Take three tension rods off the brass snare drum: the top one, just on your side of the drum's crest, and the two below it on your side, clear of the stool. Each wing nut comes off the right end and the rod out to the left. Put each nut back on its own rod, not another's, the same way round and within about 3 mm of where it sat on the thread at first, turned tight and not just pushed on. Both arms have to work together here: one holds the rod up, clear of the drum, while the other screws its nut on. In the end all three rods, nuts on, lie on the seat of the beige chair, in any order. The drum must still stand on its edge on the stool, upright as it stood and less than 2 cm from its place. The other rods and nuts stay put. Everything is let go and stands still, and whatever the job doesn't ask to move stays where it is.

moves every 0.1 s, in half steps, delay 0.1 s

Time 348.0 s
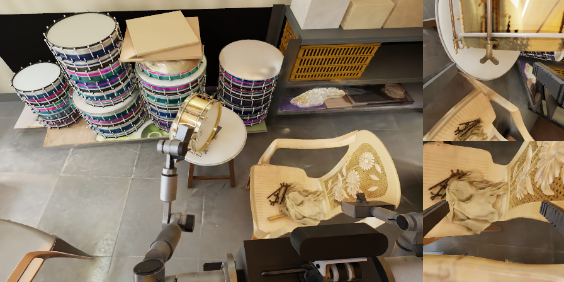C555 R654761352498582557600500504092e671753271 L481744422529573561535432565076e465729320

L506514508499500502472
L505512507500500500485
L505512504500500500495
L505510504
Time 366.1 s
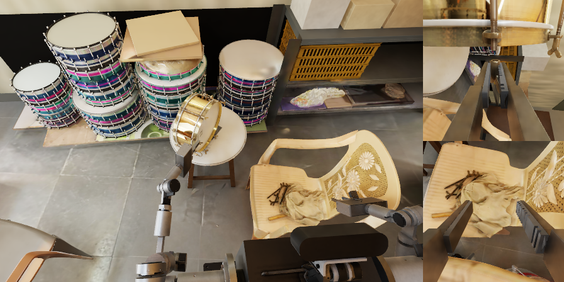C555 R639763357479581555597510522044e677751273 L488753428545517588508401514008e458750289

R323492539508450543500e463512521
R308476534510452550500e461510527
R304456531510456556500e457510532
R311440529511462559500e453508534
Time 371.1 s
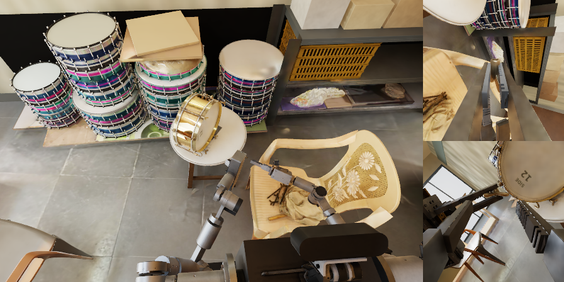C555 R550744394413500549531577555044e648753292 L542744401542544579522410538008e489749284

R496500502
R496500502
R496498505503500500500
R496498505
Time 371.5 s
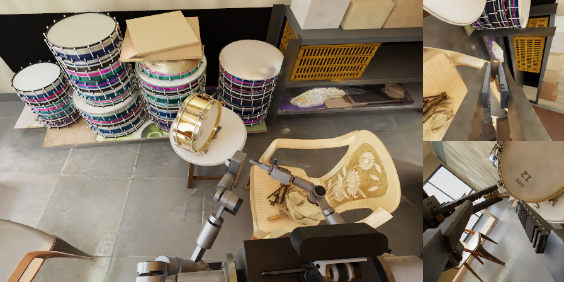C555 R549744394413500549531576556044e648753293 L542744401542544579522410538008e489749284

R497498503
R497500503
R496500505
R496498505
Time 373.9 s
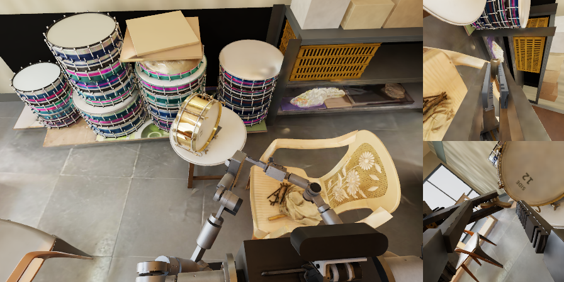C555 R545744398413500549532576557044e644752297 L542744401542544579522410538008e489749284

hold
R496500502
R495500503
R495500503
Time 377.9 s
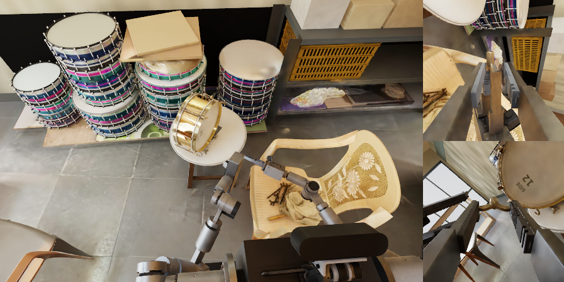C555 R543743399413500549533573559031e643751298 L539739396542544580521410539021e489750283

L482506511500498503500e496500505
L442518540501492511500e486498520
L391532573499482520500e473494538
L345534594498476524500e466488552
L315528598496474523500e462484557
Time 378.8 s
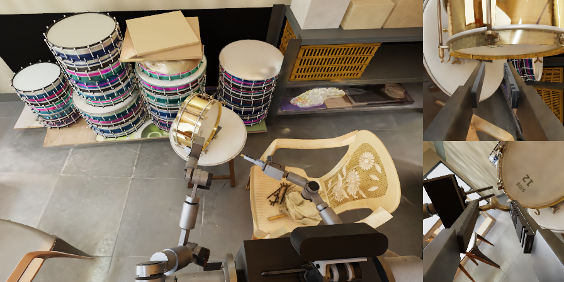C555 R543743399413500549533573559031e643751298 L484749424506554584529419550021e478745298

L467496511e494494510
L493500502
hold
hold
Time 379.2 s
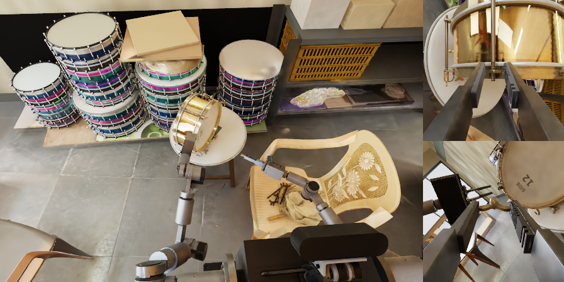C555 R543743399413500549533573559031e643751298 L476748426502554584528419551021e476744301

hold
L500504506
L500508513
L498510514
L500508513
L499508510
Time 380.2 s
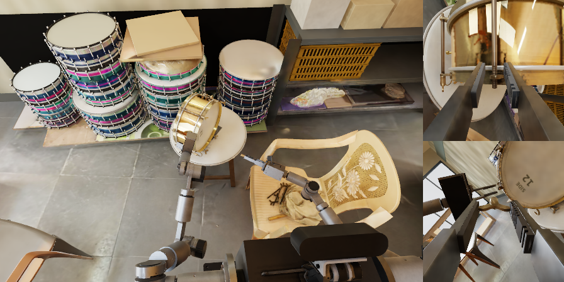C555 R543743399413500549533573559031e643751298 L476752430502554584529419551021e476743303

L499504507
L499504507
L499504504
L499504504
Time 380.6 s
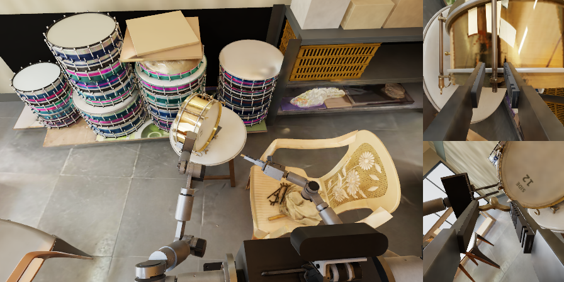C555 R543743399413500549533573559031e643751298 L476753432502554584529419551021e475742303

L499502504
L499502504
L499502504
L500502503
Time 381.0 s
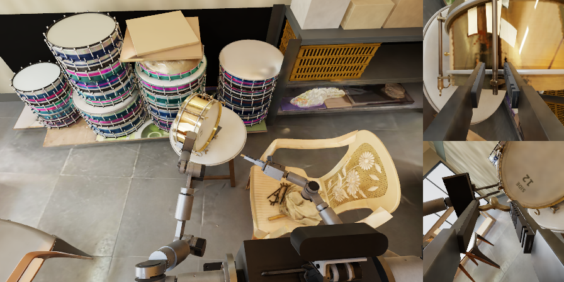C555 R543743399413500549533573559031e643751298 L476753433502554584529419551021e475742304

L500502503
L499502504
L499502504
L499502504
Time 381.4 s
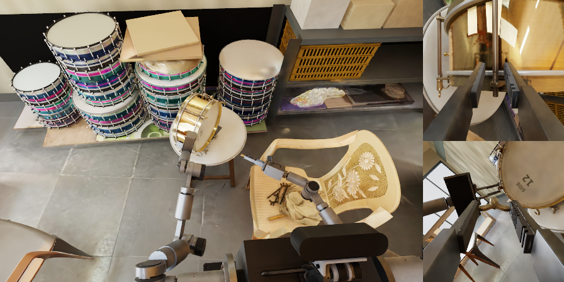C555 R543743399413500549533573559031e643751298 L476754433502554584529419551021e475742304

L499502504
L499504504
L500502503
hold
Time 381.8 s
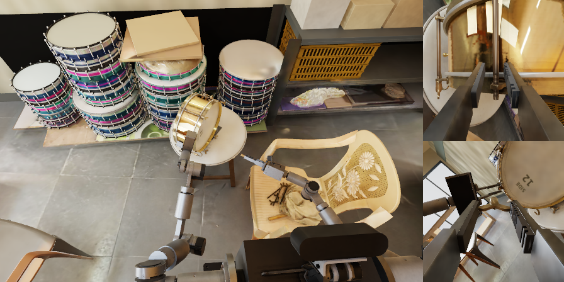C555 R543743399413500549533573559031e643751298 L476754434502554584529419551021e475742304

hold
L500500500497500500484
L500500500497500500484
L499500502500500500493
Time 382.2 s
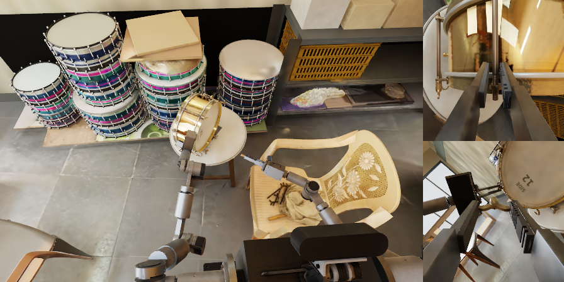C555 R543743399413500549533573559031e643751298 L476754434502555584529419552009e475741305

hold
hold
hold
L500500500500500500506
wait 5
L490500505500500500508
L480500512
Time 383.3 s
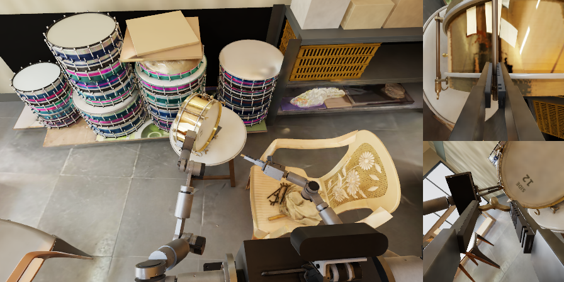C555 R543743399413500549533573559031e643751298 L475754435502554584529419552005e474741305

L476500513
L477500512
L477500512
L476500513
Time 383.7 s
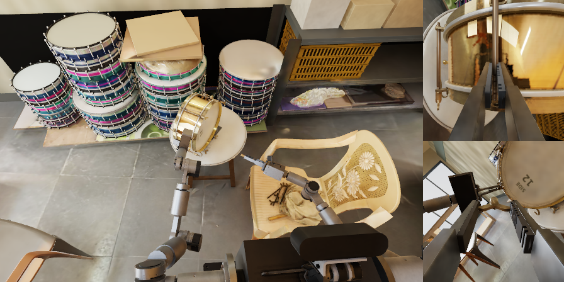C555 R543743399413500549533573559031e643751298 L471754437502555584529419552005e471740307

L473500514
L473498514
L477498512
L477500512
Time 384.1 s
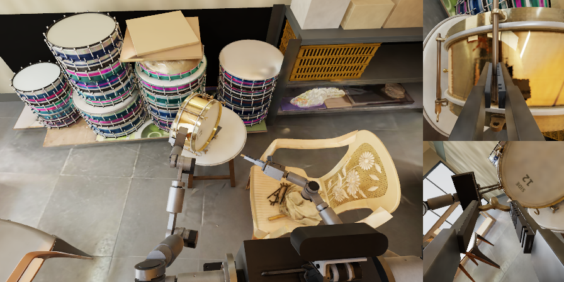C555 R543743399413500549533573559031e643751298 L465754440502554584529419552005e467739309

L476500513
L474500515
L473500514
L477500512
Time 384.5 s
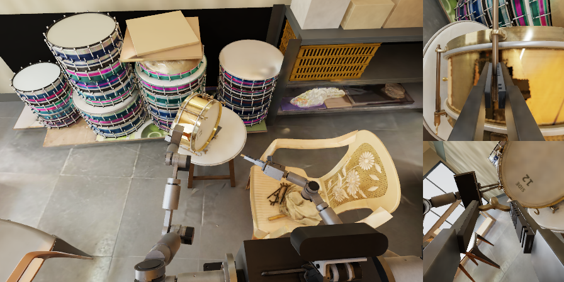C555 R543743399413500549533573559031e643751298 L461754443503554584529419551005e464737311

L486500507
L496498502
L498498499500500500520
L498500499500500500520
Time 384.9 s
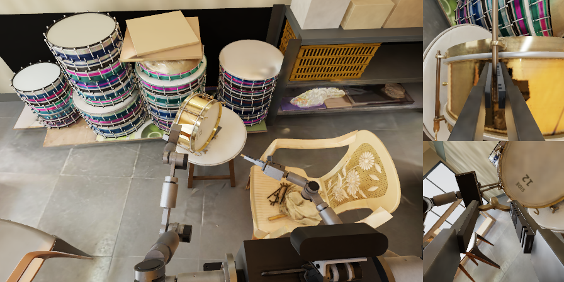C555 R543743399413500549533573559031e643751298 L458754444502555584529419552013e462736312

L500500500500500500512
hold
hold
hold
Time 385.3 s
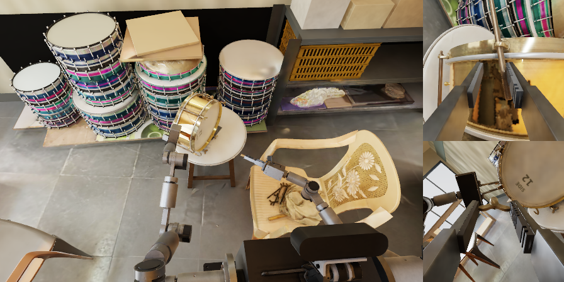C555 R543743399413500549533573559031e643751298 L458755444502555584528420552025e462736312

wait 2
L495492493
L490486484
L486486483
L485490487
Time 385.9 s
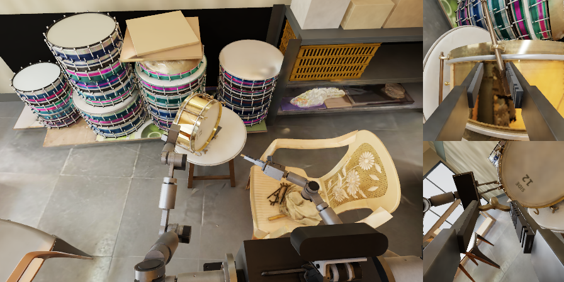C555 R543743399413500549533573559031e643751298 L457752442502555584528419552025e461737312

L483496499
L481502507
L482504509
L484502507502498501500
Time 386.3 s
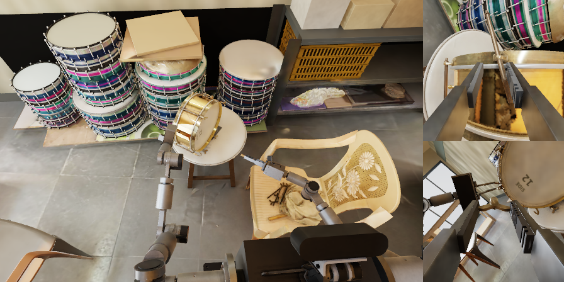C555 R543743399413500549533573559031e643751298 L453752442502555584528419552025e459737311

L486502507
L486502507
L488502505
L490502505
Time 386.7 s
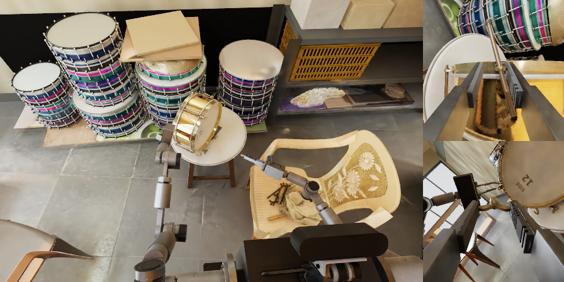C555 R543743399413500549533573559031e643751298 L450752443501554584528419552025e457736312

L490502505
L490500505
L492500504500498500500
L495500503
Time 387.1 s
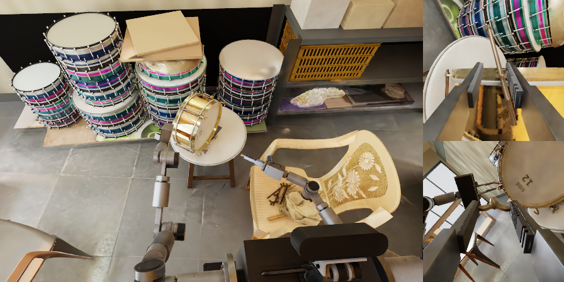C555 R543743399413500549533573559031e643751298 L448753444501554584528419552025e456735313

L495502503
L495502503
L495500503
L496500502
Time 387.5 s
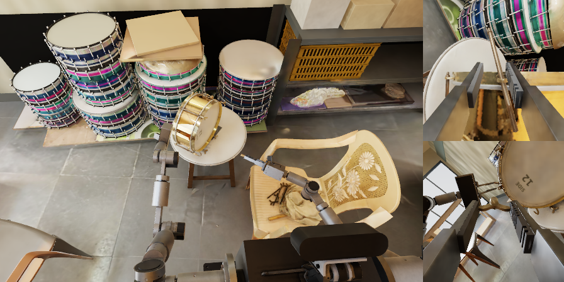C555 R543743399413500549533573559031e643751298 L447753445501554584528419552025e456735313

L496500502
L496502502
L495502503
L496500502
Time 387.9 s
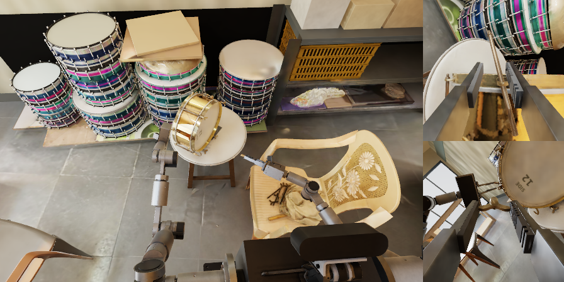C555 R543743399413500549533573559031e643751298 L446753445501554584528419552025e455734313

L496500502500500503500
L496502502
L496500502
L496500502
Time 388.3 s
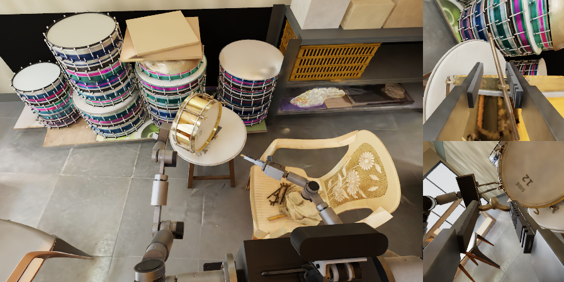C555 R543743399413500549533573559031e643751298 L446753446500554584528419552025e455734314

L496500502
hold
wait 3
L500502503501500498500
L499502504503500497500
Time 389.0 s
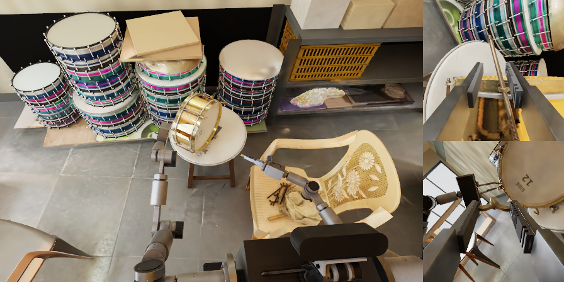C555 R543743399413500549533573559031e643751298 L445753446500554584528419552025e454734314

L499502504504502495500
L499502504
L500504503503502497500
L502502504504502495500
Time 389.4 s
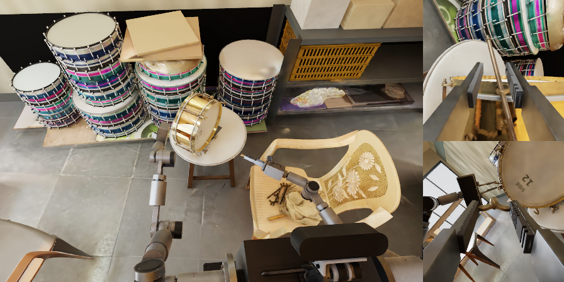C555 R543743399413500549533573559031e643751298 L445753447502552585527417549025e454734313

L499502504504502495500
L499502504
L500504503503502497500
L502502504504504495500
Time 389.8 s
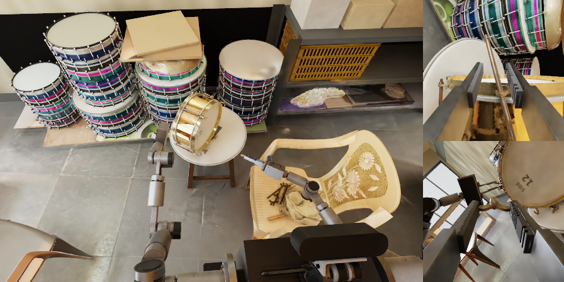C555 R543743399413500549533573559031e643751298 L445754448505550587526416547025e452734313

L499502504
L499502504503502497500
L502502504504502495500
L499504504
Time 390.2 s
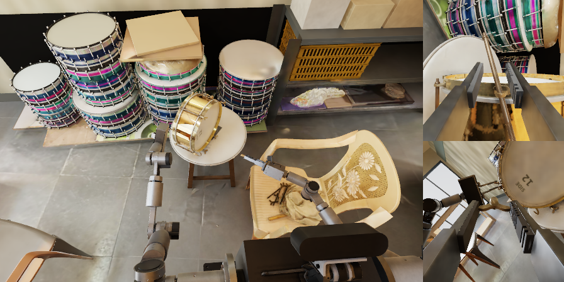C555 R543743399413500549533573559031e643751298 L445754449508547588524414544025e451734312

L500504503503502497500
L500502503504504495500
L499502504
L499502504503502497500
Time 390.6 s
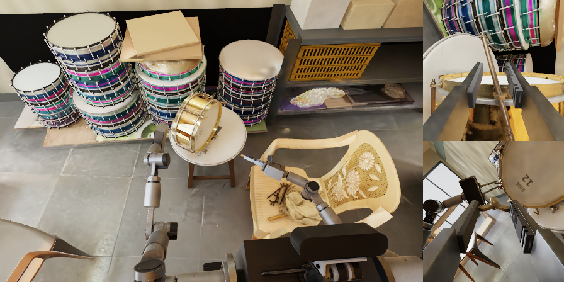C555 R543743399413500549533573559031e643751298 L445755450511545588523412542025e449734312

L500504503504502498500
L499502504505502497500
L502504504
L500502503503502497500
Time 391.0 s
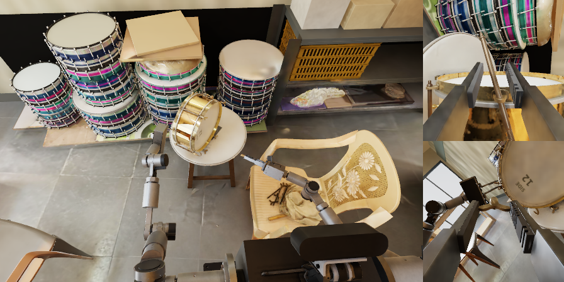C555 R543743399413500549533573559031e643751298 L445755451513542590521411539025e447734312

L500502503
L499502504
L500502506
L500502506
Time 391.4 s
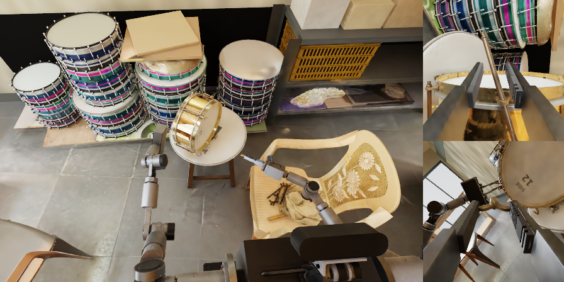C555 R543743399413500549533573559031e643751298 L445756451514542590521410538025e447734312

L502502504
L502502504
L500502503
L500502503
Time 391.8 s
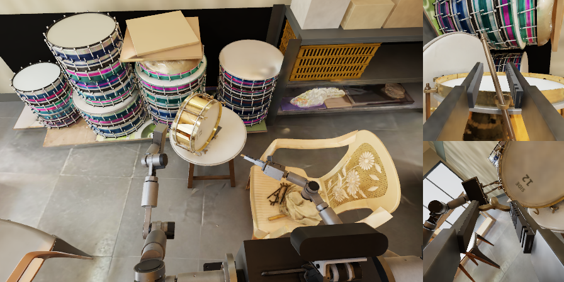C555 R543743399413500549533573559031e643751298 L445756452514542590521410538025e447733312

L500502506
L500502506
L502502504
L502502504
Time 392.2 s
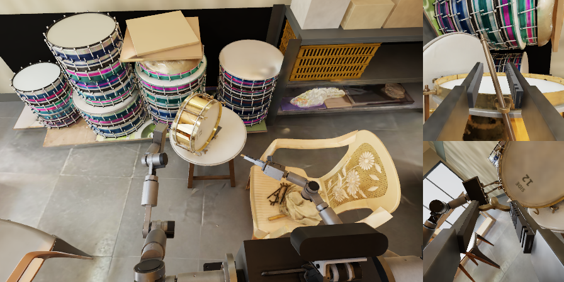C555 R543743399413500549533573559031e643751298 L445757453514542590521410538025e447732313

L502502504
L502502504
L502502504
hold
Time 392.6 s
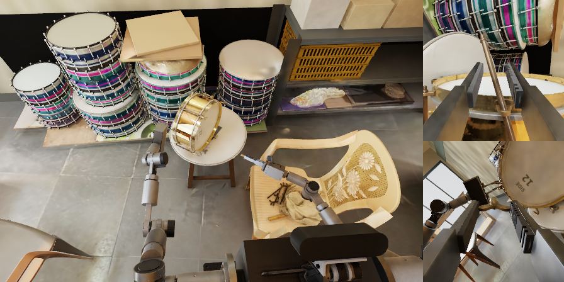C555 R543743399413500549533573559031e643751298 L445757454514542590521410538025e447732314

hold
hold
hold
L505492504500500500475
L508484506498500499475
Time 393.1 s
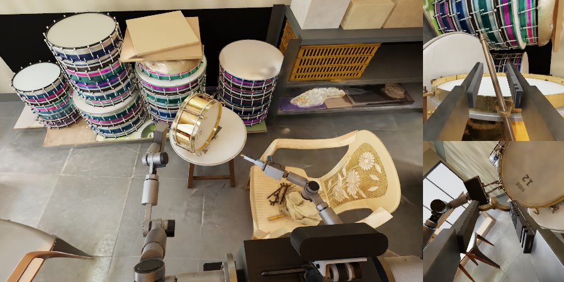C555 R543743399413500549533573559031e643751298 L445757454514542590521410538020e447731314

L506488505500500500485
L503494503500500500493
L498496499500494503494
L497496497503486505495
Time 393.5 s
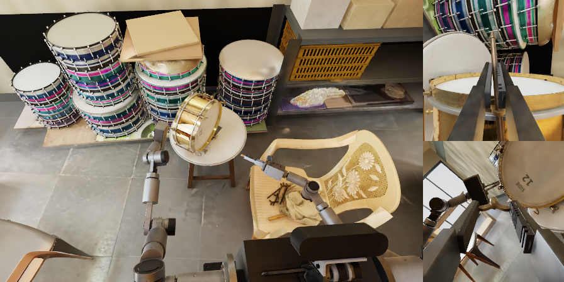C555 R543743399413500549533573559031e643751298 L446756455513542590521411539006e449731315

L498498496505482507495
L498498496505484507495
L498498496504484508495
L498498496504482508495
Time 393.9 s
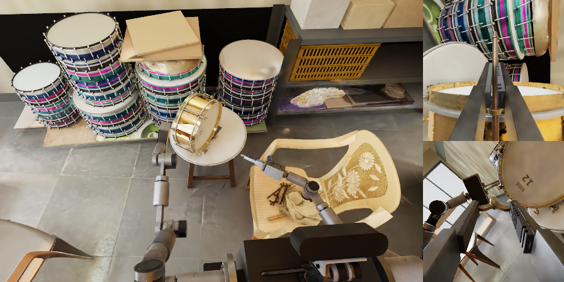C555 R543743399413500549533573559031e643751298 L445755454500540592521410539005e459734314

L492498504502490504495
L484500513
L476500516
L475498518
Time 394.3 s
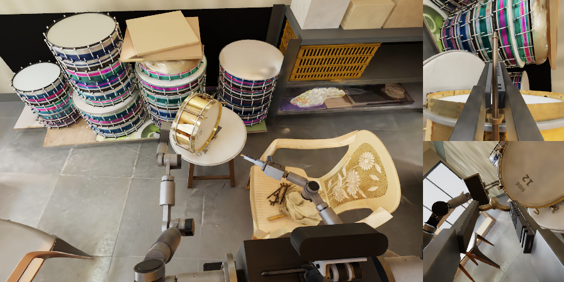C555 R543743399413500549533573559031e643751298 L443755455493539592521410539005e464734315

L473498516
L477498515
L477498515
L477498515
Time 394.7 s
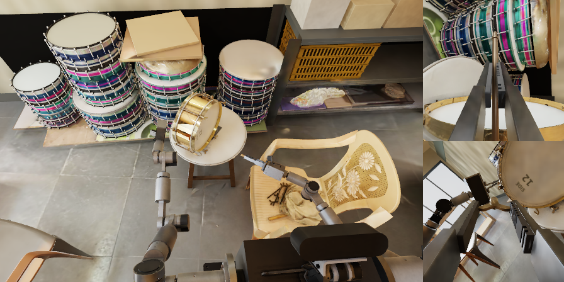C555 R543743399413500549533573559031e643751298 L438755459493539592521410539005e459730318

L476498516
L476498516
L476498516
L477498515
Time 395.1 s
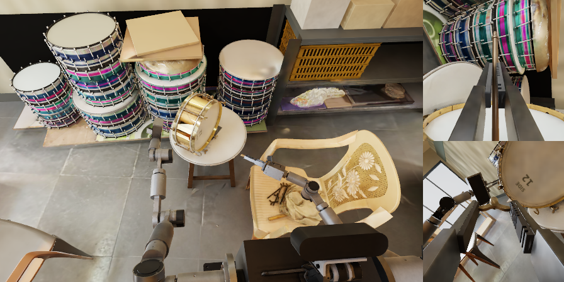C555 R543743399413500549533573559031e643751298 L433755462493539592521410539005e455727320

L479472475
L481448436
L481452421
L482454419
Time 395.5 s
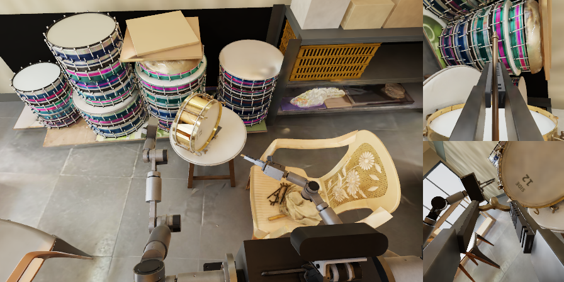C555 R543743399413500549533573559031e643751298 L429746453494539592521410539005e451732314

L482448422
L482448422
L482446422
L482446422
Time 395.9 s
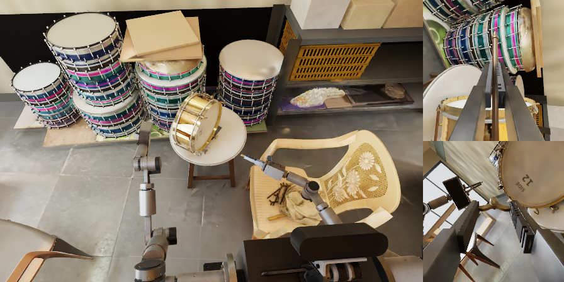C555 R543743399413500549533573559031e643751298 L425736438494538592521410539005e448738306

L481446421
L481446421
L488470456
L498494490
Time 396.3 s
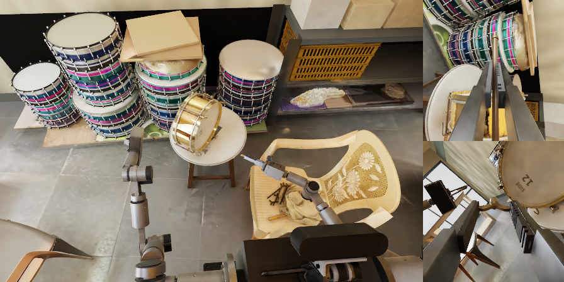C555 R543743399413500549533573559031e643751298 L421724423493538592522410539005e443741300

hold
hold
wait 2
L511504499
L523506498
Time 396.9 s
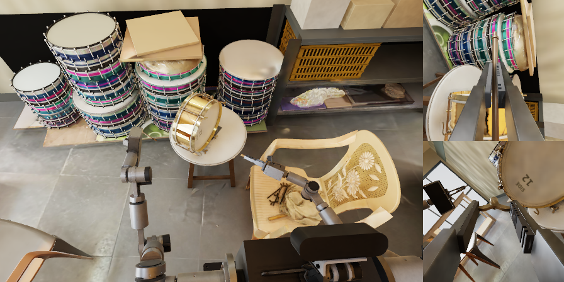C555 R543743399413500549533573559031e643751298 L422724422493539592521410539005e444741300

L527506499
L527506499
L528506500502498501495
L528508500
